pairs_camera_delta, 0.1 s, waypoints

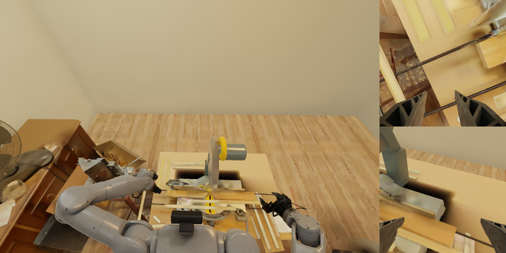R 421 379 908, -22 -18 96, 95 -25 17, 78. L -234 418 1077, 4 54 84, 91 33 -26, 29. Camera 1239, -2 -66 -75

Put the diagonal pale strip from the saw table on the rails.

L: position x=+24 y=-2 z=-22 rotation rx=-0.7 ry=+3.2 rz=+5.2 grip=+1
